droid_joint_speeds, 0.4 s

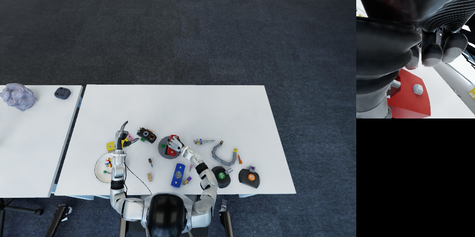R joints -41 -22 51 32 -87 -15 -13, 391 7 59, 27 18 -94, 25 94 25, 54, tips -36 61 134, -35 130 131, -32 75 77, -47 78 73, -57 81 60. L joints -3 33 15 -15 -2 7 -5, 351 219 278, 59 -81 3, 68 51 52, 85, tips 4 49 135, 0 152 125, 14 81 76, 29 84 75, 42 84 66. Camera -6 -28 1121, 48 2 -88, 8 -100 2

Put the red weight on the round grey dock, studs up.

[-0.28, 0.23, 0.12, 0.15, -0.04, -0.13, 0.44, 0.88, 0.000, 0.000, 0.000, 0.000, 0.000, 0.000, 0.000, 0.000, 0.000, 0.000, 0.000, 0.000, 0.000, 0.000, 0.000, 0.00, 0.00, 0.00, 0.00, 0.00, 0.00, 0.00, 0.00, 0.000, 0.000, 0.000, 0.000, 0.000, 0.000, 0.000, 0.000, 0.000, 0.000, 0.000, 0.000, 0.000, 0.000, 0.000]
